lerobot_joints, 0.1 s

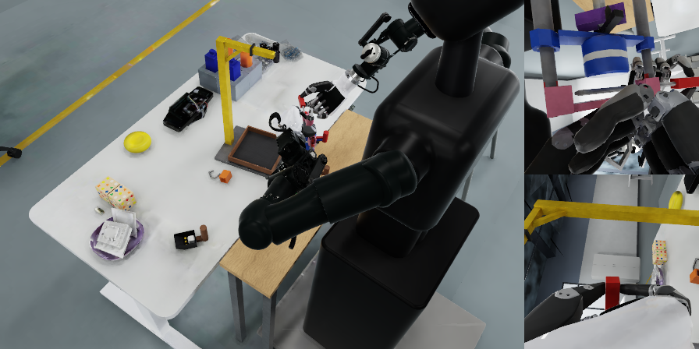R joints 73 -44 -5 106 68 -26 2, 412 -80 244, 69 72 5, 8 0 -100, 13, tips -15 127 190, -16 168 199, -26 128 150, -48 134 143, -69 139 137. L joints -52 42 -11 -119 74 17 22, 314 1 264, -26 -90 -36, 94 -32 13, 18, tips 57 136 190, 60 178 200, 60 135 146, 80 139 136, 101 145 128. Camera -145 775 1143, 40 -48 -78, -77 -64 0
{"right_j1.pos": 72.5, "right_j2.pos": -44.3, "right_j3.pos": -5.2, "right_j4.pos": 105.5, "right_j5.pos": 67.8, "right_j6.pos": -26.0, "right_j7.pos": 2.3, "right_grip.pos": 13, "right_thumb_x.pos": -14.7, "right_thumb_y.pos": 127.3, "right_thumb_z.pos": 189.9, "right_index_x.pos": -16.4, "right_index_y.pos": 168.4, "right_index_z.pos": 199.5, "right_middle_x.pos": -26.3, "right_middle_y.pos": 127.5, "right_middle_z.pos": 149.7, "right_ring_x.pos": -47.7, "right_ring_y.pos": 133.9, "right_ring_z.pos": 143.5, "right_little_x.pos": -68.8, "right_little_y.pos": 139.3, "right_little_z.pos": 137.3, "left_j1.pos": -51.6, "left_j2.pos": 42.1, "left_j3.pos": -10.6, "left_j4.pos": -119.5, "left_j5.pos": 73.9, "left_j6.pos": 17.1, "left_j7.pos": 22.3, "left_grip.pos": 19, "left_thumb_x.pos": 57.3, "left_thumb_y.pos": 136.2, "left_thumb_z.pos": 190.5, "left_index_x.pos": 60.1, "left_index_y.pos": 177.8, "left_index_z.pos": 200.5, "left_middle_x.pos": 59.8, "left_middle_y.pos": 135.4, "left_middle_z.pos": 146.1, "left_ring_x.pos": 79.7, "left_ring_y.pos": 139.3, "left_ring_z.pos": 136.2, "left_little_x.pos": 100.6, "left_little_y.pos": 144.6, "left_little_z.pos": 128.3}

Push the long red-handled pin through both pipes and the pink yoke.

{"right_j1.pos": 71.6, "right_j2.pos": -44.6, "right_j3.pos": -4.7, "right_j4.pos": 106.9, "right_j5.pos": 69.5, "right_j6.pos": -26.3, "right_j7.pos": 4.5, "right_grip.pos": 0, "right_thumb_x.pos": -14.7, "right_thumb_y.pos": 126.8, "right_thumb_z.pos": 190.1, "right_index_x.pos": -16.5, "right_index_y.pos": 167.7, "right_index_z.pos": 199.3, "right_middle_x.pos": -26.3, "right_middle_y.pos": 127.5, "right_middle_z.pos": 149.7, "right_ring_x.pos": -47.7, "right_ring_y.pos": 133.9, "right_ring_z.pos": 143.5, "right_little_x.pos": -68.8, "right_little_y.pos": 139.3, "right_little_z.pos": 137.3, "left_j1.pos": -51.6, "left_j2.pos": 42.1, "left_j3.pos": -10.6, "left_j4.pos": -119.5, "left_j5.pos": 73.9, "left_j6.pos": 17.1, "left_j7.pos": 22.3, "left_grip.pos": 0, "left_thumb_x.pos": 57.3, "left_thumb_y.pos": 136.1, "left_thumb_z.pos": 190.5, "left_index_x.pos": 60.1, "left_index_y.pos": 177.3, "left_index_z.pos": 200.4, "left_middle_x.pos": 59.8, "left_middle_y.pos": 135.4, "left_middle_z.pos": 146.1, "left_ring_x.pos": 79.7, "left_ring_y.pos": 139.3, "left_ring_z.pos": 136.2, "left_little_x.pos": 100.6, "left_little_y.pos": 144.6, "left_little_z.pos": 128.3}
